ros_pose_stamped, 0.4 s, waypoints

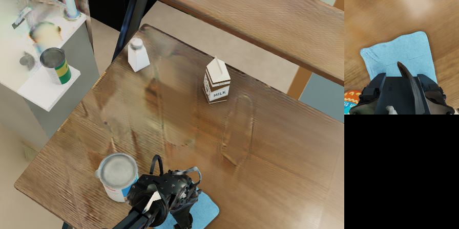R 246 -8 21, 6 0 -100, -52 -85 -3, 49. Camera 81 -108 765, 39 24 -89, 53 -85 0
pose: {position: {x: 0.2458, y: -0.0076, z: 0.0210}, orientation: {x: -0.962, y: 0.273, z: -0.031, w: 0.008}}
gripper: {position: 0.0488}

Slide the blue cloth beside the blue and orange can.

pose: {position: {x: 0.2265, y: 0.0043, z: 0.0170}, orientation: {x: -0.964, y: 0.267, z: -0.016, w: 0.004}}
